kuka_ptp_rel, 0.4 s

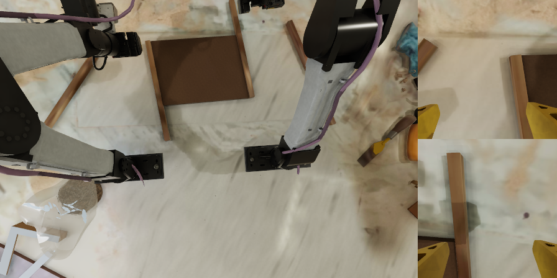R joints 2 138 104 -41 -2 -5, 514 -212 97, 26 4 -96, 13 -99 0, 80. L joints 1 106 51 -8 1 0, 392 239 112, 47 -1 -88, 1 -100 2, 81. Camera 57 3 673, 3 -4 -100, -7 -100 4

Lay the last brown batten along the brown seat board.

R: PTP_REL {A1 -14.83, A2 -6.83, A3 -12.99, A4 7.04, A5 -7.19, A6 -17.71}
R: GRIP(80.9)
L: PTP_REL {A1 21.67, A2 13.32, A3 14.18, A4 -9.16, A5 18.26, A6 37.41}
L: GRIP(80.8)
